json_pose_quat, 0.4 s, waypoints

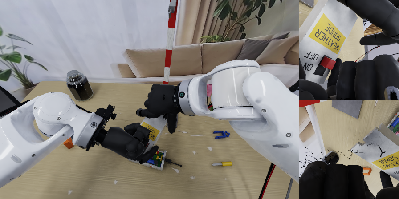R 429 -43 267, 5 1 -100, -56 -83 -4, 86, tips -28 -85 212, -12 -205 208, -4 -128 129, 4 -129 100, 23 -132 101. L 362 7 234, 62 -38 -69, -54 -84 -3, 67, tips -41 112 201, -22 199 197, -21 139 96, -6 135 87, 10 128 81. Camera 161 -12 621, 68 1 -74, 0 -100 -1
{"right": {"position": [0.429, -0.043, 0.267], "rotation": [0.013, -0.956, 0.292, -0.022], "gripper": 0.086, "thumb": [-0.028, -0.085, 0.212], "index": [-0.012, -0.205, 0.208], "middle": [-0.004, -0.128, 0.129], "ring": [0.004, -0.129, 0.100], "little": [0.023, -0.132, 0.101]}, "left": {"position": [0.362, 0.007, 0.234], "rotation": [0.100, 0.880, -0.263, 0.383], "gripper": 0.067, "thumb": [-0.041, 0.112, 0.201], "index": [-0.022, 0.199, 0.197], "middle": [-0.021, 0.139, 0.096], "ring": [-0.006, 0.135, 0.087], "little": [0.010, 0.128, 0.081]}}

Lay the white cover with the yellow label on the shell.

{"right": {"position": [0.438, -0.039, 0.239], "rotation": [0.013, -0.956, 0.293, -0.017], "gripper": 0.088, "index": [-0.011, -0.205, 0.208]}, "left": {"gripper": 0.024, "index": [-0.023, 0.199, 0.197]}}
